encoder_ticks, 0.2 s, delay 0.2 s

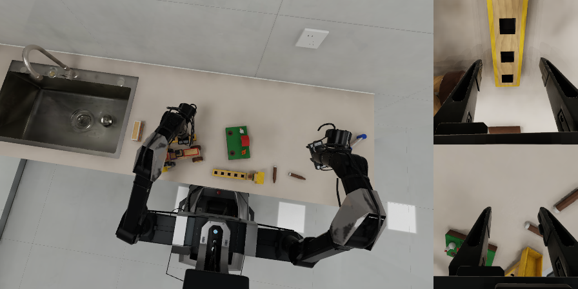R joints -1 120 -92 47 0 62, 399 -346 153, 26 0 -97, -87 -44 -23, 47. L joints -18 149 -122 62 0 -121, 431 201 39, 1 -1 -100, 97 24 1, 55. Camera 239 20 950, 18 3 -98, 13 -99 -1
2034,3416,1004,2584,2042,2759,47,1845,3738,660,2756,2053,671,55

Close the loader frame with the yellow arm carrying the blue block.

2034,3416,1004,2584,2042,2759,47,1846,3753,697,2717,2052,676,55
